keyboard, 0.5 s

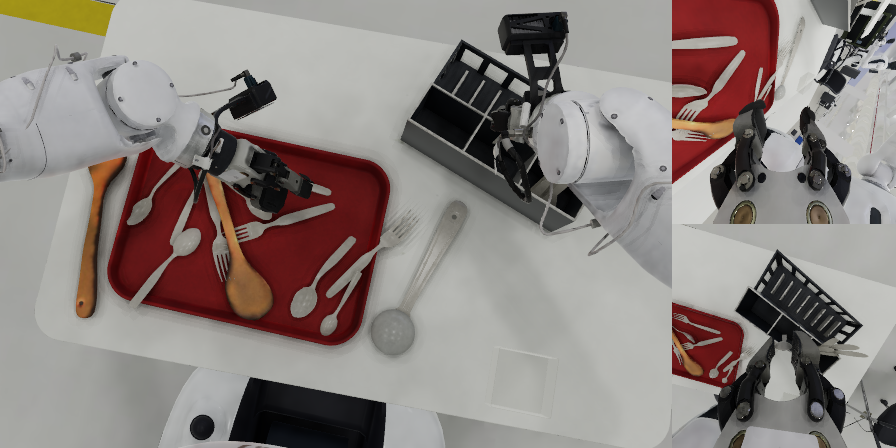R 233 786 281, -7 89 45, 100 3 9, 23. L -60 847 189, 74 62 -28, 64 -77 1, 44. Camera 998, 0 99 17, 100 0 0

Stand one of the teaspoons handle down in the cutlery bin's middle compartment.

R> d20 f43 w1 k3 e6 j1 x23 L> a11 f11 s16 i15 e14 j1
